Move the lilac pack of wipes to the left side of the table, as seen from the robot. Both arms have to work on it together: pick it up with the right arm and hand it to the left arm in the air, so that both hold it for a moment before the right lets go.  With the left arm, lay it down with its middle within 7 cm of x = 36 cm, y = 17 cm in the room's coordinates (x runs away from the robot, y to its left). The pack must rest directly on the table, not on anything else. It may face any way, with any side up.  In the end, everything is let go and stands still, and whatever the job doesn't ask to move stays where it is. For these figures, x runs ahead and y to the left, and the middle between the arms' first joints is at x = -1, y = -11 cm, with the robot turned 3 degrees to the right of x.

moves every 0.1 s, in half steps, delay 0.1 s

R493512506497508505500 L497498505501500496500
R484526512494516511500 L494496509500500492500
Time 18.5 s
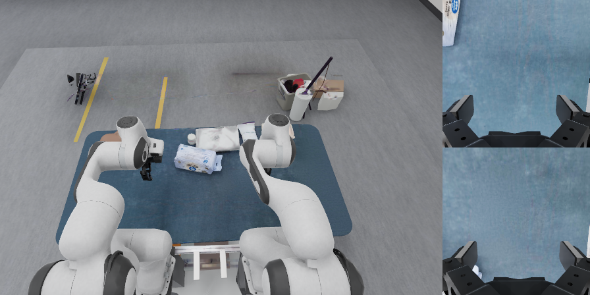C556 R548738384499600501501501400085e552656265 L424740381501600499503499400085e425655263

R472546520492528520493 L487492517501500484500
R465564530487538527493 L483488524501500477500
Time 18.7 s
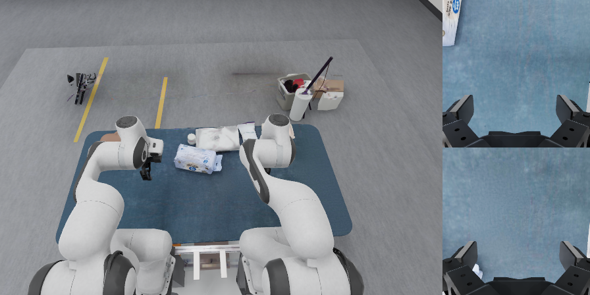C556 R547738384498600500500500400085e552655265 L424740381502600499504499400085e425655263

R463578536486544530492 L479488529501500473500
R463586538484546530500 L480488531500500471500
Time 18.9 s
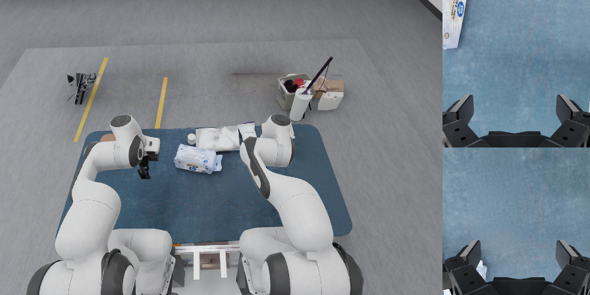C556 R544742386490599498490497401077e552653269 L422738383508600500504500400085e424655264

R463586538484548530494 L480490533500502471494
R461584537484548530495 L482490532498502472494
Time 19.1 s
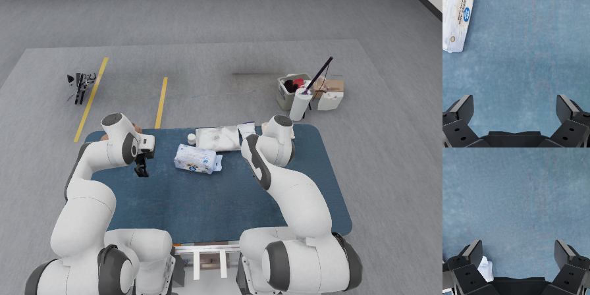C556 R541747388481598496480492402074e552651275 L420737385514599501505500400084e422654266

R461580537484548530493 L484490532498502472494
R460578535484548530500 L484488532498502472500
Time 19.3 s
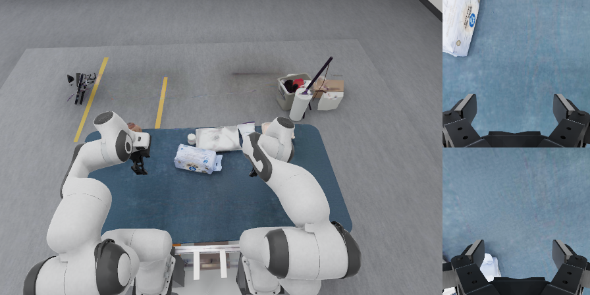C556 R539751390475597495472488405071e552650280 L419736386519598502505501400079e422654268

R460576535484548530494 L486488530498502470500
R460576533484548530500 L485486528496504470500
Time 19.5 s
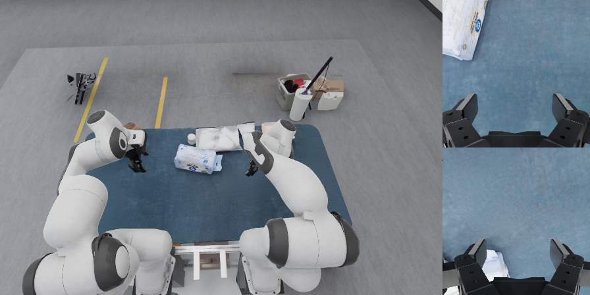C556 R535757393465593495461481410066e552648287 L417735389527596503506502400077e420652271

R462576533482546530492 L487486525496504470500
R464576532482546530500 L487486525496504470500
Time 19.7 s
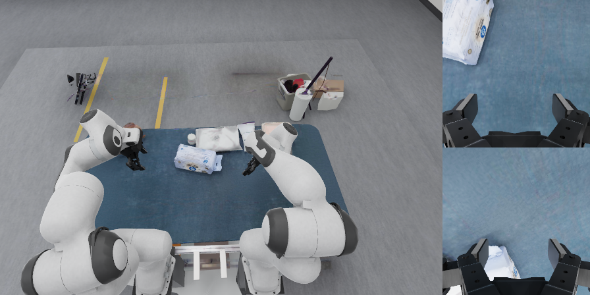C556 R533760394458591496455475414062e553647291 L416735391532595504506502400077e419652273

R466574532483546528493 L487484525496504470495
R466574532483546528500 L487484525496504470495
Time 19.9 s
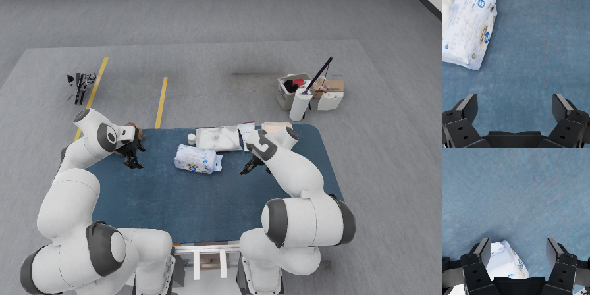C556 R529766397448586498446466423058e553647299 L414733393539592505506502400076e418651276

R468572531485544528492 L485484526496504470500
R469572529485544528500 L485484528496506470500
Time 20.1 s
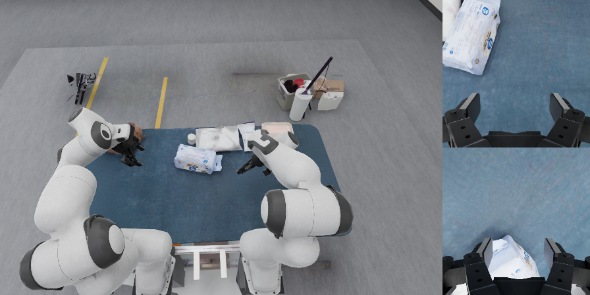C556 R526770399441581501440458432054e553647304 L413732395545589505507502400072e416650279

R473570528485542528493 L483484528496506470500
R476570530485542528500 L483486528496506472500
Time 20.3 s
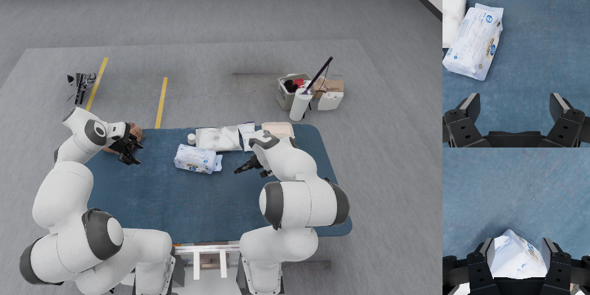C556 R523774401435576505437450441050e553647310 L411731397551586505507502400072e415649283

R478568529485542526493 L484486530498504472500
R478566529485542526500 L484486530498504472500
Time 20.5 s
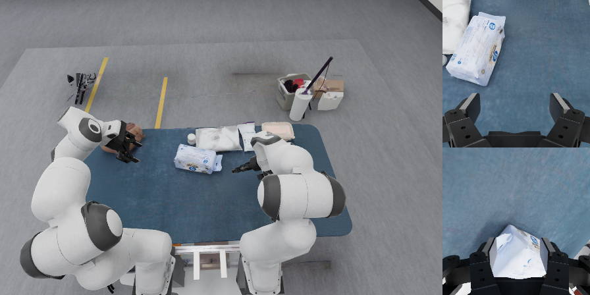C556 R521778402430571510435443450046e552648315 L410730399557582505507502400072e414648286

R476562530485540528500 L483484528498504472494
R476560530485540528500 L481484528498506472494
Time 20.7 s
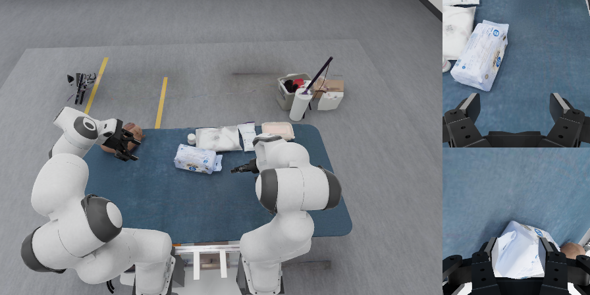C556 R519782404427566516434437460043e551649320 L408729401562578506507502400071e414648290

R474556530486540530500 L481484528498506472494
R476552530486540532500 L482484530498506472500
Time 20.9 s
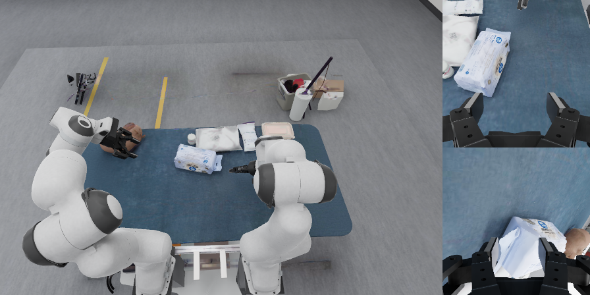C556 R518785406425562522434431470043e551650325 L407728403567574506507502400066e413648294

R475550528486540532500 L480486531498504472500
R477548525488538531500 L480486531498504472500
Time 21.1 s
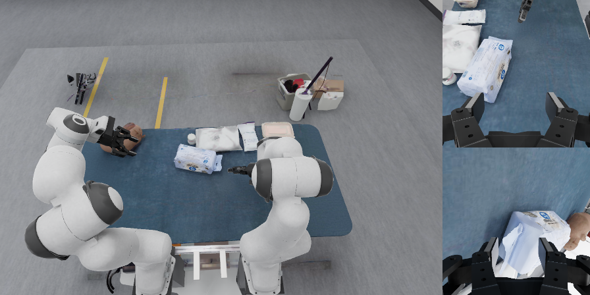C556 R516788407423557528437425480043e550652330 L406726405572569506507501400064e413648299

R482538520492528522500 L485492524498504480500
R483534518492526522500 L486492523498506482500
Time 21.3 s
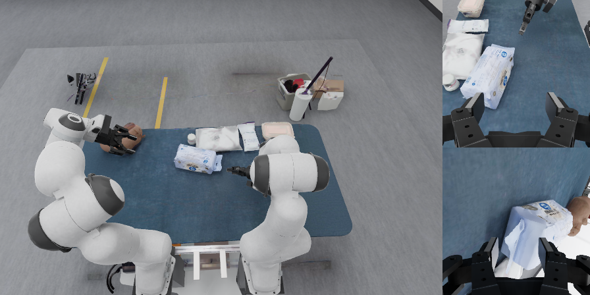C556 R515791409422552534441420488043e549653334 L404726406576564507508501400064e413648304

R485528515492524520500 L488490521498506482500
R485526515494524520500 L490488519500504482500
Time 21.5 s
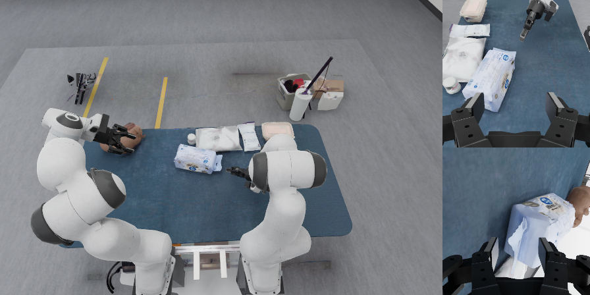C556 R514793410422549538444417494043e549655337 L403725408579562506508501400064e413648308

R488522511495518515500 L491494514499504486500
R489520508495518515500 L488494513499504486495
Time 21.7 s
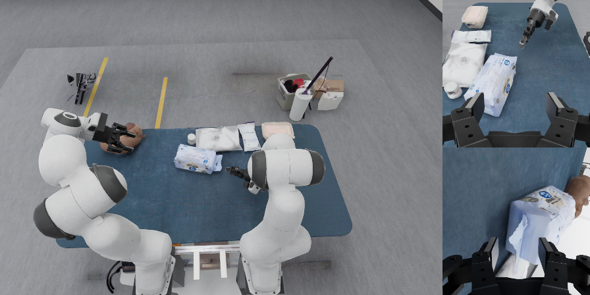C556 R513794411422547542448415499043e548656340 L403724409581559506508501400064e413648311

R491520508495520517500 L488492511499504486495
R491520508494522520500 L486490513501504484500
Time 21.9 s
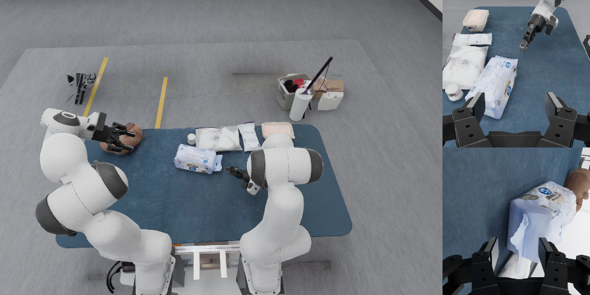C556 R512795411423545545450413502043e548657341 L402724410582557506507500400061e412649313

R493520506493522518500 L486492513501504484500
R496516501495516513500 L488496509499504488500
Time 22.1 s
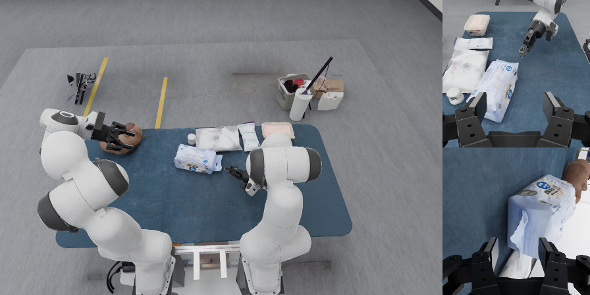C556 R511796412424543549454411505043e547658343 L402723411584554507507501400059e412649316

R498510500498510509500 L491498504498504492500
R500506498499506506500 L494498501499504494500
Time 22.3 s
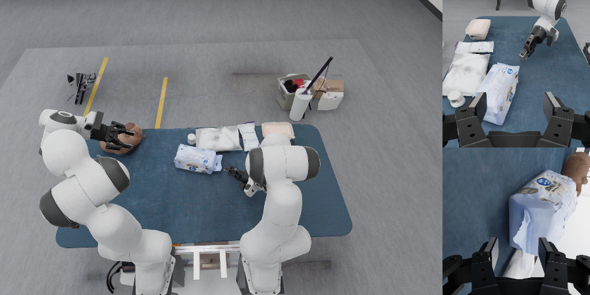C556 R511797412425542551456411508043e547659344 L401723412585552506507500400059e412650318

R500502500499504506500 L496496501
R500502498499502506500 L498496498
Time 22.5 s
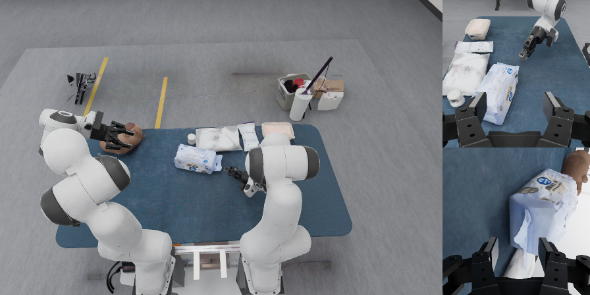C556 R511797413425542551456410509043e547659345 L401723412585552506507500400059e412650319

R500502498499502506500 L498496498
R500504498 L496498499
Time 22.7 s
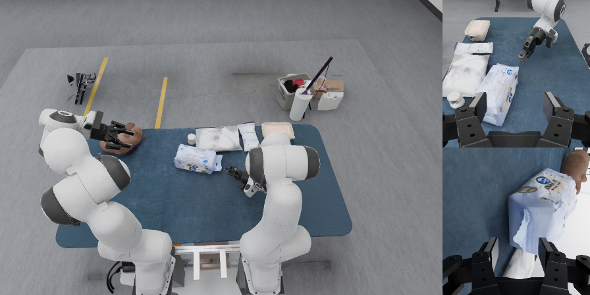C556 R511797413425541551457410509043e547659345 L401723412586551506506500400059e412650320

R500504498
hold
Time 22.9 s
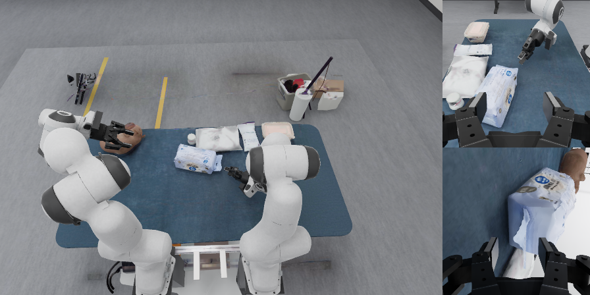C556 R511797413424540552458410509043e548659345 L401723412586550505506500400059e412650320

hold
hold
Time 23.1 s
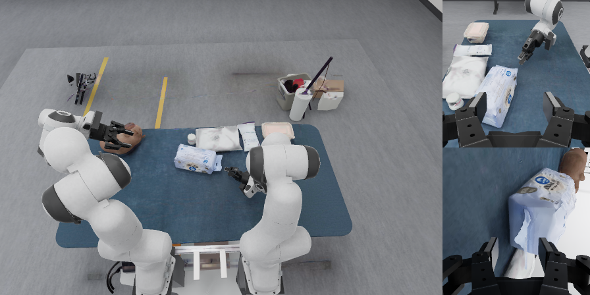C556 R511798412424540552459409509043e548659346 L400723412587550505506500400059e412650321

hold
hold
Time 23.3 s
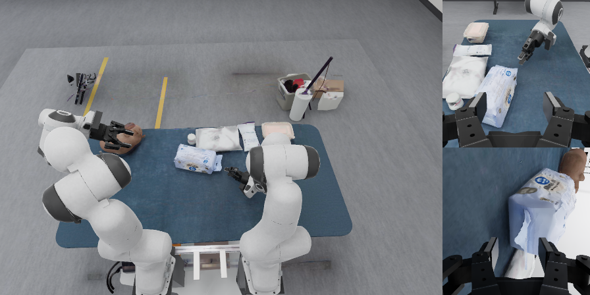C556 R511798412424540552459409509043e548660346 L400723412587550505505500400059e412650321

hold
R488506509
R477512515
R458518525
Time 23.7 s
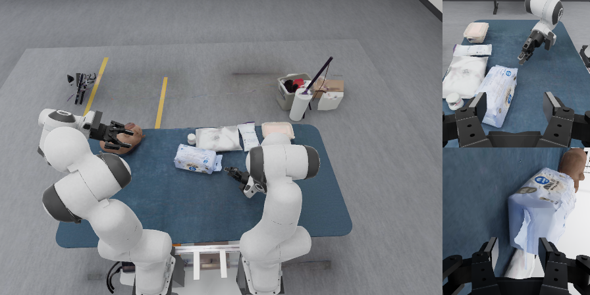C556 R510798413424539552459409510043e548660346 L400723412587550505505500400059e412650321

R447526531
R457526527
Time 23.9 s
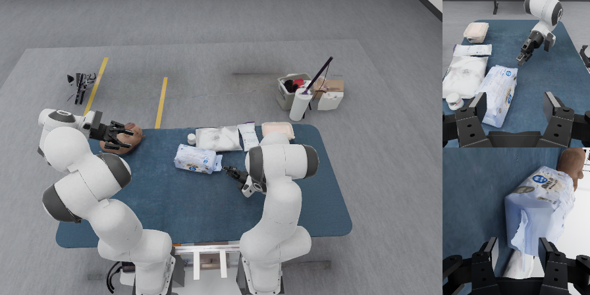C556 R508798414424538553461409510043e547660347 L400723412587550505505500400059e412650321

R459526527499496494500
R465524526499496494500
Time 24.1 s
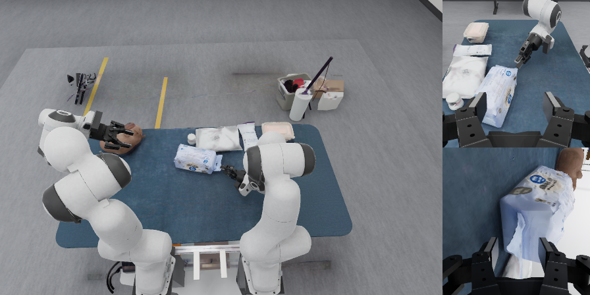C556 R504799416424537553462408510043e546661349 L400723412587550505505500400059e412650321

R468520525498496492500
R472520522498496492500
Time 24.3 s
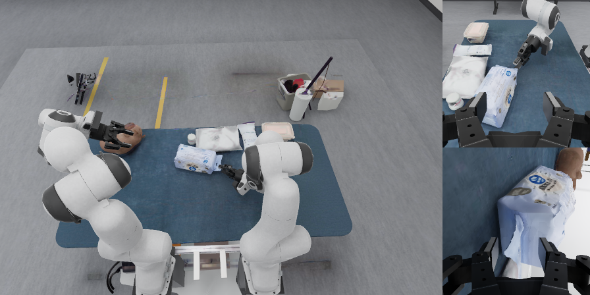C556 R502799418423537553462408509043e545662350 L400723412587550505505500400059e412650321

R475518519498498492490
R479516517498498492490
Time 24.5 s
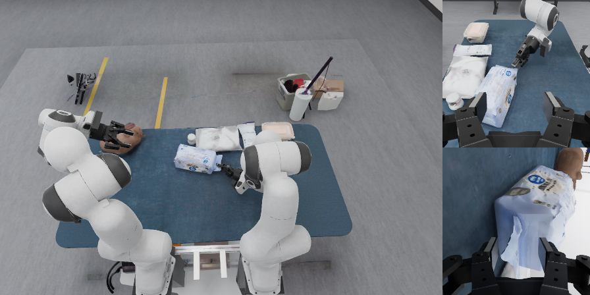C556 R500799419423537552462408508041e544663351 L400723412587550505505500400059e412650321

R481516514498498492493
R482516512496498493500
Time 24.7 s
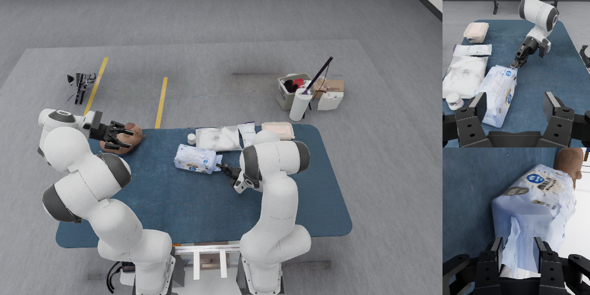C556 R499800420423536552462408508033e543664351 L400723412587550505505500400059e412650321

R484516512496498493500
R484516512496498491500
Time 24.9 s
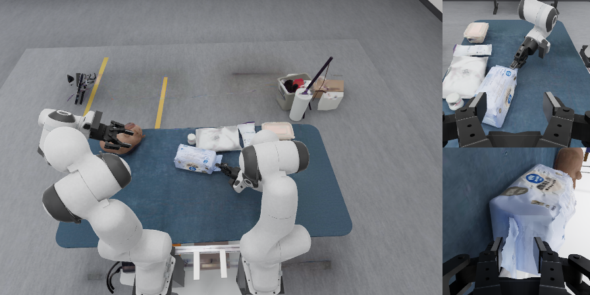C556 R497800421423536552462408508033e543664352 L400723412587550505505500400059e412650321

R489516508496498493467
R491514506496498493467
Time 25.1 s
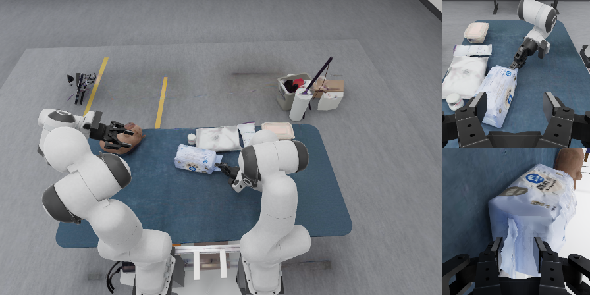C556 R496800421423536552462408508031e542664352 L400723412587550505505500400059e412650321

R495514505496500493471
R496514503496500493481
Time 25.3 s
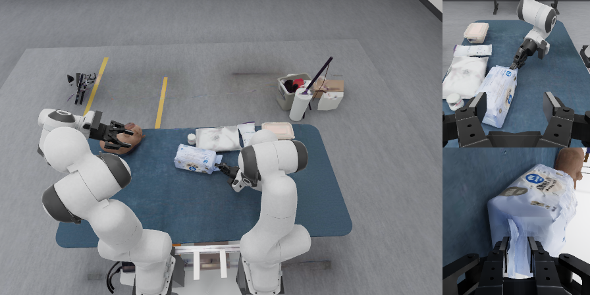C556 R496800422423537552462408508015e542664352 L400723412587550505505500400059e412650321

R496512503496498493490
R495510503496498493500
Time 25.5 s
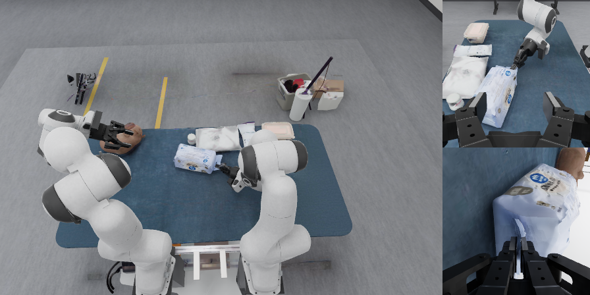C556 R496800422423537552461408508004e542664352 L400723412587550505505500400059e412650321

R495508503497498495500
R496508501
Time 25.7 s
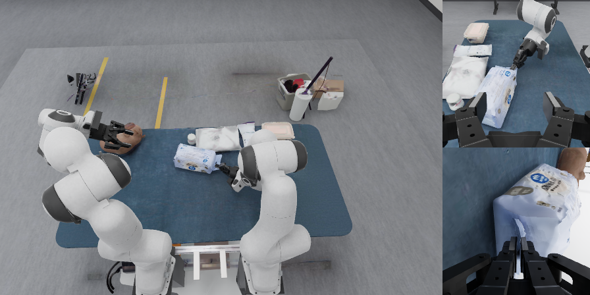C556 R496801422424538552460409508004e542664352 L400723412587550505505500400059e412650321

R500508498
R503506495
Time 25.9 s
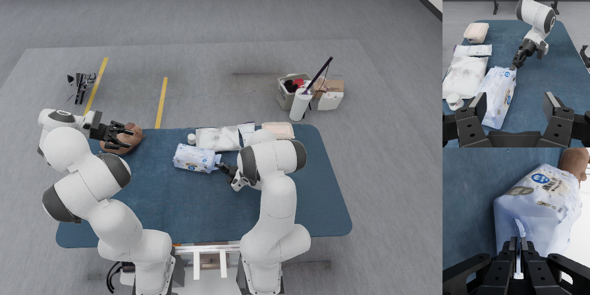C556 R495801423424539552459409508004e541664352 L400723412587550505505500400059e412650321

R505506495
R505506495
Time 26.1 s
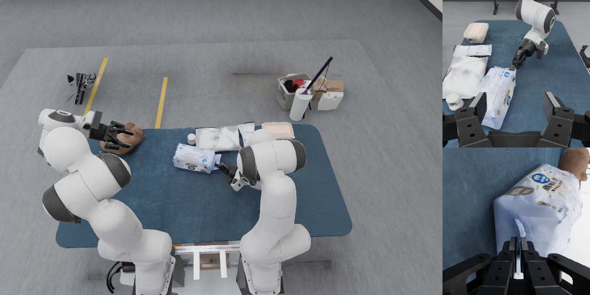C556 R495801423424539552459409508004e541664352 L400723412587550505505500400059e412650321

R505506495
R505506495
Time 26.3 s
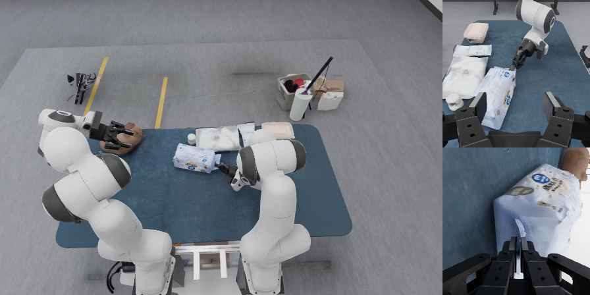C556 R495801423424539552459409508004e541664352 L400723412587550505505500400059e412650321

R505506495
R505506495
